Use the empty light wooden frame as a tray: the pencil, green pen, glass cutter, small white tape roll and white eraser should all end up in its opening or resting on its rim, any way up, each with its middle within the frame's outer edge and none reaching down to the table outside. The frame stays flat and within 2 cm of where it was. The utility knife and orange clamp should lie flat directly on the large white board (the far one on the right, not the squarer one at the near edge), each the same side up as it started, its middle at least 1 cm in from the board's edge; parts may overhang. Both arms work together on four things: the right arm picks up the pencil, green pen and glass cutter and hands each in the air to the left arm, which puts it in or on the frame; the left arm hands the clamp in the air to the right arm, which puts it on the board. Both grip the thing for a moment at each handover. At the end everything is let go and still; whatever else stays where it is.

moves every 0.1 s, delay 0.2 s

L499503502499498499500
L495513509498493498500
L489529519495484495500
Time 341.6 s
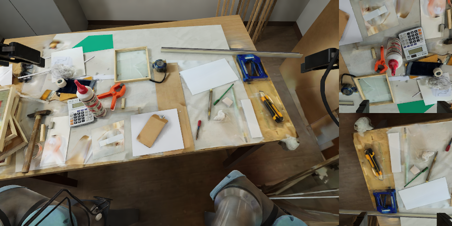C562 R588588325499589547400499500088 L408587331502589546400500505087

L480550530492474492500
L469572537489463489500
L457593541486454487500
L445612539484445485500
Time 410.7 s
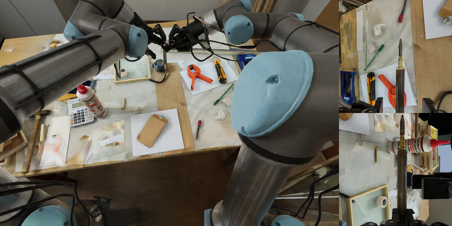C562 R491634394414551495449414498012 L490631383557582503418557496055

R496495500
R496495500
R496496500
R497496500
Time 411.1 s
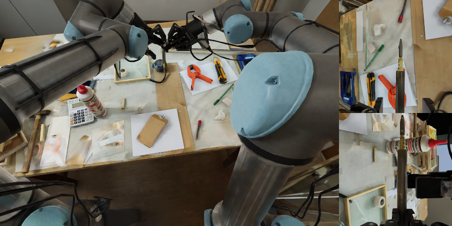C562 R490633394414551495449414498012 L490631383557582503418557496055

R497496500
R497496500
R497496500500500501490
R497496499
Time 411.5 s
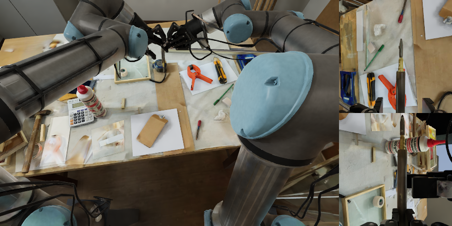C562 R489632394414551495449414498012 L490631383557582503418557496055

R497496499
R497496500
R497496500
R497497500
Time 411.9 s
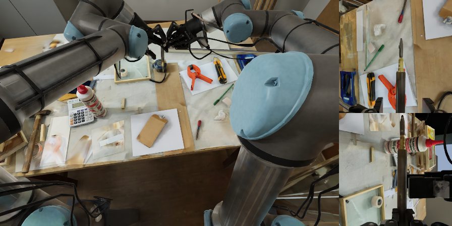C562 R489631394414550495450414498012 L490631383557582503418557496055

R498498500
R498498500
hold
hold
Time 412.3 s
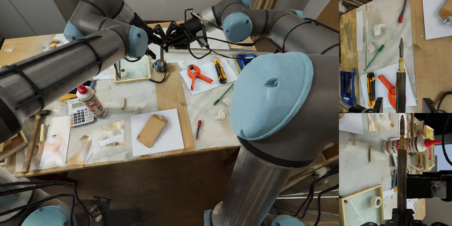C562 R488630394414550495450414498012 L490631383557582503418557496055

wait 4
L500500500500500499460
L500500500500500499460
L500500500500500499460
hold
L500501500500500500460
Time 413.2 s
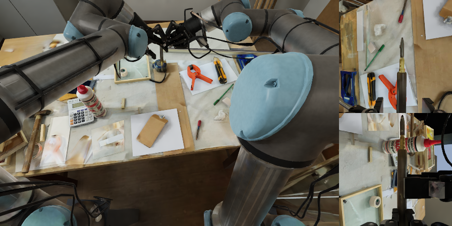C562 R488630394414550495450414498012 L490631383557582503418557496047

L500501500500500500475
L500501500500500500485
L500501500500500500485
L500502500500500501488
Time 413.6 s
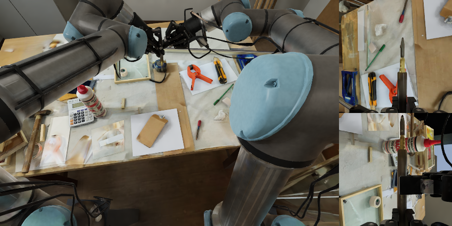C562 R488630394414550495450414498012 L490631383558582503418558496013

L500502500500500501488
L500502500500500501488
L499501500
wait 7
R501500500500500501518
R502499500500500501518
R519484501500500501518
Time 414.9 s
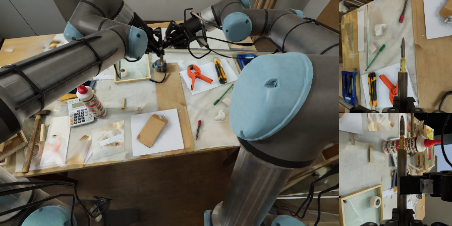C562 R488630394414550495450414498012 L490631383558582503418558496012

R536468502500500500518
R534469502500500500513
R527476502
R517485501
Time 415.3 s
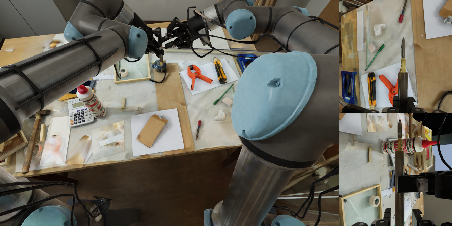C562 R491627394413549495451413498030 L490631383557582503418557496012

R509493500
R505497500
R502499500
hold
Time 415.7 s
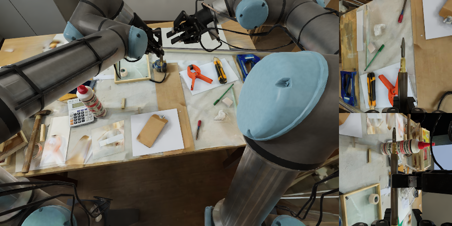C562 R496622394413549495451413498030 L490631383557582503418557496012

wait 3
R502504499500500498500
R508516497498501494500
R518533494494503489500
R532554490490506482500
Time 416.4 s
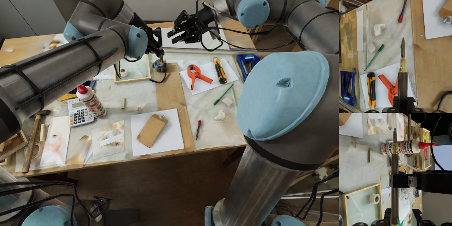C562 R497622395414550495450413498030 L490631383557582503418557496012

R547573487487509475500
R562588484484513468500
R577599482483518462500
R590603480483522458500
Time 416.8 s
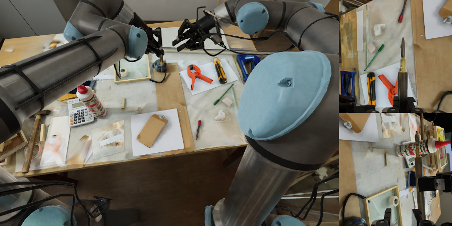C562 R504633392421561495439421506030 L490631383557582503418557496012

R573579484487519467500
R580576483488522465500
R586572482490525464500
R596571480491529461500
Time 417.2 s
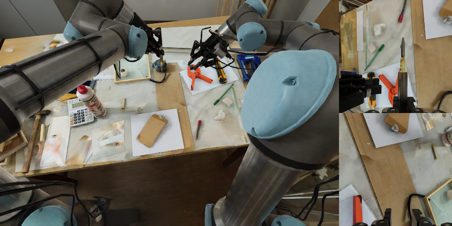C562 R522656388443582495420446526030 L490631383557582503418557496012

R601566479493531460500
R599557478495532462500
R591545479497530466500
R576533481499525471500
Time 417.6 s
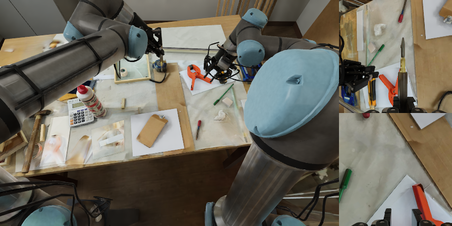C562 R544673384470595497416475548030 L490631383557582503418557496012

R557522485500519479500
R536513490500512486500
R521508494500507492500
R510504496500504496500
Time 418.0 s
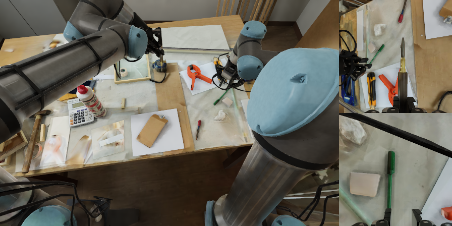C562 R563682379495600499425496566030 L490631383557582503418557496012

R505503498
R502502498
R501501499
hold
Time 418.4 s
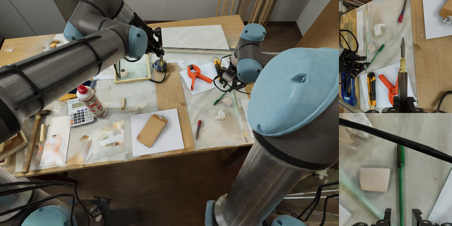C562 R567684378500600500428500569030 L490631383557582503418557496012

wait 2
L497507508500499502490
L488526528499497508490
L474553555498495517490
L456582581497493527490
L460573570498494524490
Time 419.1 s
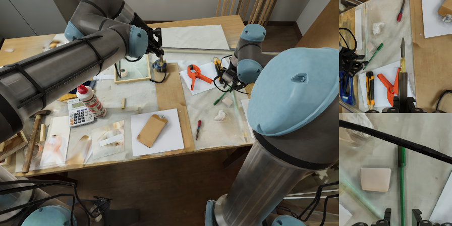C562 R567684378500600500428500569030 L489633385555583503417555495012

L446590580497494530490
L434601583496495534490
L445582566496496528490
L437588565496497529490
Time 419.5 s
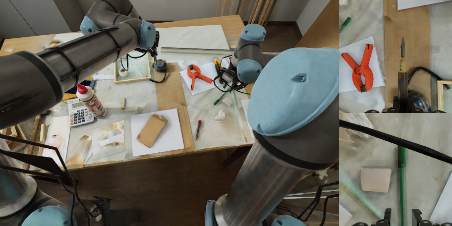C562 R567684378500600500428500569030 L479651403536593504407536489012

L438582556496498527490
L446569546496499523490
L460550532497499517490
L474531519498500511490
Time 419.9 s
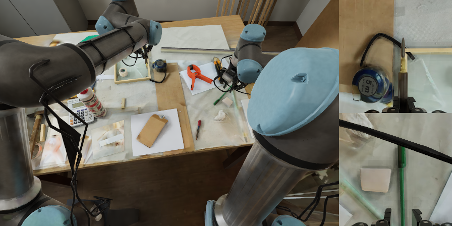C562 R567684378500600500428500569030 L465672419512599502402512486012

L486517510499500506490
L492509505
L496505502
L498503501
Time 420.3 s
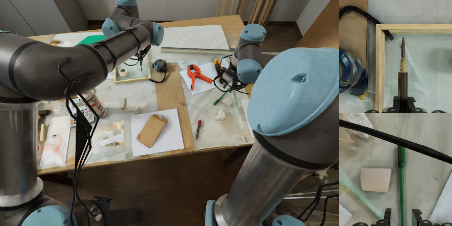C562 R567684378500600500428500569030 L457682425501600500401501486012

L499501501
hold
hold
hold
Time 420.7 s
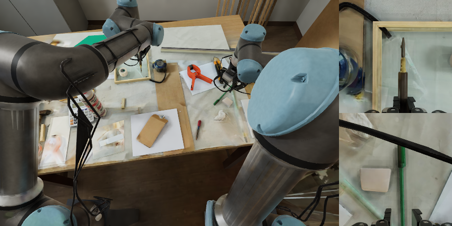C562 R567684378500600500428500569030 L457683426500600500401500486012

hold
R499503500 L500502500
R499505500 L500504500
R499507500 L500505500
R499509500500499500500 L500506500
R499509499 L500507499
R499509499 L500507499
R499508499 L500506499
R499507499 L500506500
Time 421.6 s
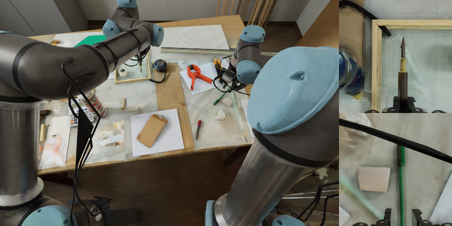C562 R567685378500600500428500569030 L457684426500600500401500486012

R499507499 L500505500
R499506499500499500500 L500505500
R499506499 L500505500
R499506499 L500505499
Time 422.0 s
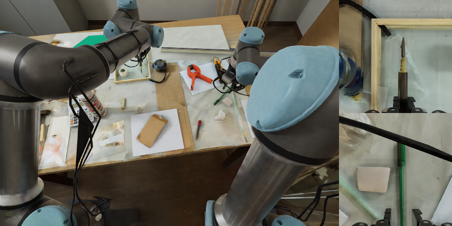C562 R567687378500600500428500569030 L457685426500600500401500486012

R499506499 L500505499
R499506499 L500505499
R499506499499499500500 L500504499
R498506499 L500504499
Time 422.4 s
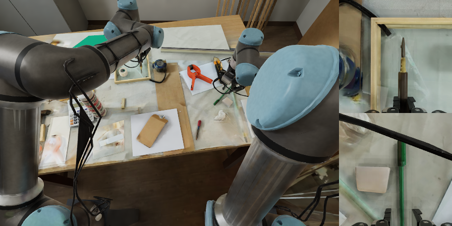C562 R567688378500600500427500569030 L457686426500600500401500486012

R498505499 L500504500
R499505500 L500505500
R499504500 L500504500
R499503500 L500503500
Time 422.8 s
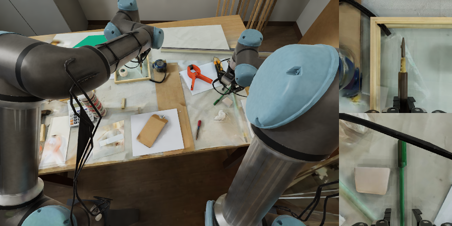C562 R567689378500600500427500568030 L457687426500600500401500486012

R499502500 L500502499
hold
hold
hold
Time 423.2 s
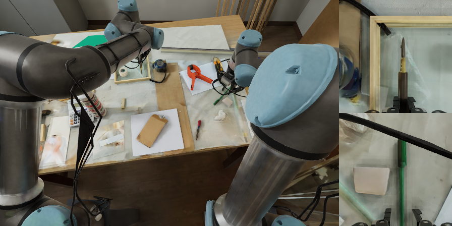C562 R567690378500600500427500568030 L457687426500600500401500486012

hold
hold
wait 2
R500500500500499500470 L500499501500500500518
R500500500500499500470 L500499501500500500518
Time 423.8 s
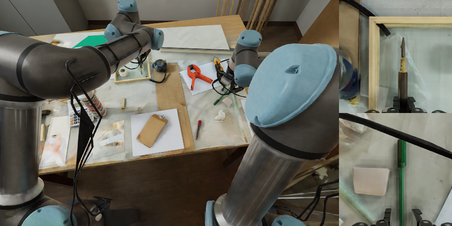C562 R566690378500600500427500568030 L456688426500600500401500486012

R500500500500499500470 L500499501500500500518
L500499501500500500518
R500500500500500500482 L500499501500500500508
R500500500500500500493 L500500500
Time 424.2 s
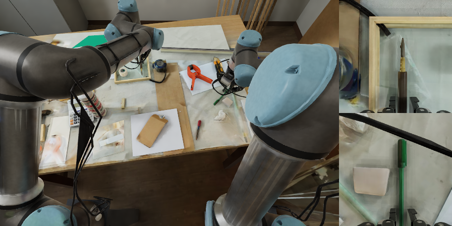C562 R566690378500600500426500567013 L457688426500600500401500486026

R500500500500500500493
R500500500500500500493
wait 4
R498484502501500502493 L502486499500500499500
R495468503502499504493 L504471498500501498500
R483457510506496510493 L517458491499504494500
R473450517509494516493 L530447486500507490500
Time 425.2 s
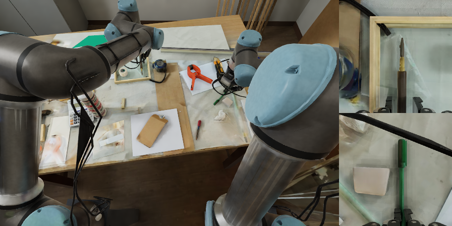C562 R566689378500600500426500567007 L457687426500600500401500486030

R463450523512491520493 L543444480499510486500
R457451526513490523493 L552444476499511483500
R454452528514489525493 L556445472499512482500
R452453529515489526493 L558446471499513481500
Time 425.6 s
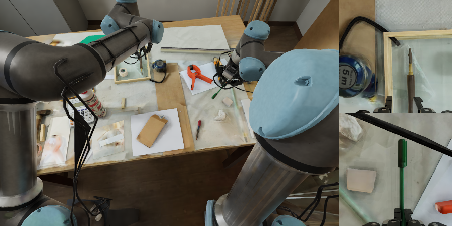C562 R560679382488599506424487563007 L463676423507600499401507490030

R451453530515489526493 L559446470499513481500
R451453530515489526493 L560446470499513481500
R451453530515489526493 L560446470499513481500
R451453530515489526493 L560446469499513481500
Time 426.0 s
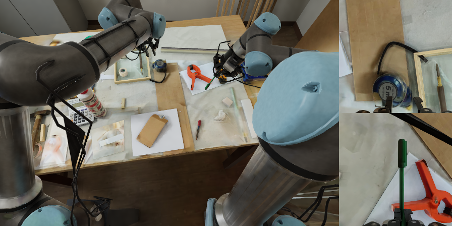C562 R549668389467593515423464553007 L476664416522597496402522500030

R451453530515489526493 L560446469499513481500
R452454529514489526493 L560446469499513481500
R452454529514489526493 L560446469500513481500
R452454529514489526493 L560445469500513481500
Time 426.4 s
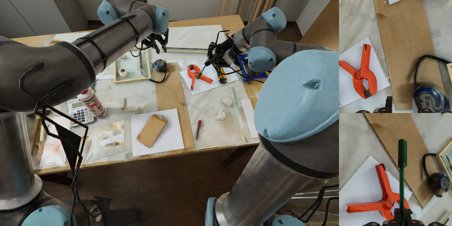C562 R537657396446581522429442540007 L490652409537593492408537510030

R460461524512490522493 L548455475500511485500
R468467519510492518493 L537465481500508489500
R475474513508494513493 L526474487500506492500
R480479510506496510493 L518481491500504494500
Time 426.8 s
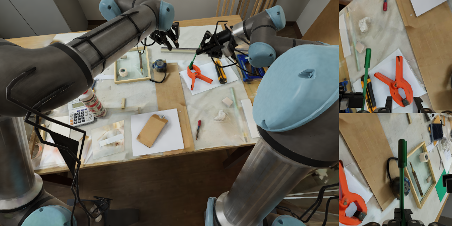C562 R526646403429565525440424527007 L504640402549586487416551519030

R484483508505497508493 L514485494500503496500
R486485507504497507493 L511487495500503497500
R488487506503497506493 L509488496500502497500
R489488505503497506493 L508489496500502497500
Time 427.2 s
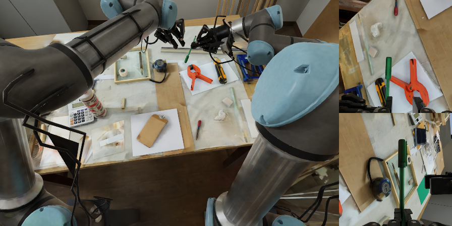C562 R520641406422557526447418520007 L509636399553583484420555522030

R492491504502498504493 L506491497
R493492503501499503493 L505493498
R494492502 L503494499
R494492502 L502495499
